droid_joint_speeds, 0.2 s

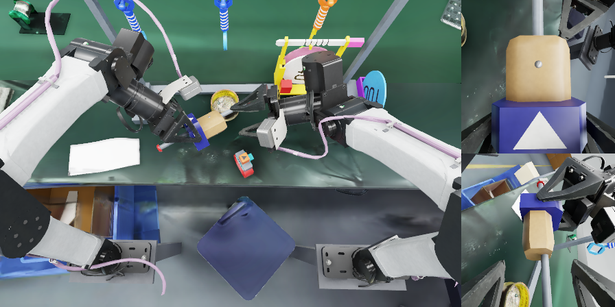R joints 25 97 58 -2 -63 -96, 295 -7 194, -6 95 -30, 50 29 82, 61. L joints -17 101 82 -71 45 33, 276 103 180, -20 -68 -70, -69 -41 59, 68. Camera 55 3 715, 30 2 -95, 2 -100 -2

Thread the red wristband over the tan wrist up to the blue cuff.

[0.05, 0.05, 0.00, 0.12, 0.03, 0.07, 0.32, 0.00, 0.00, 0.00, 0.00, 0.00, 0.00, 0.69]
